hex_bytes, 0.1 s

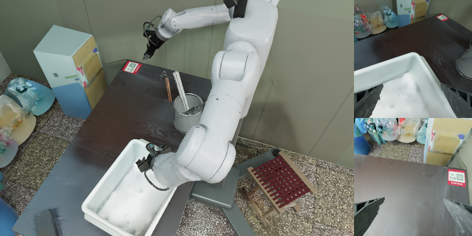R -161 978 1169, -57 81 9, 18 1 98, 82. L -113 1029 598, -38 69 62, 81 -7 58, 83. Camera 1327, 0 79 61, 100 0 0

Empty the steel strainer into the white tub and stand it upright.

83585680A8058058090158D590C85C76F89185F000
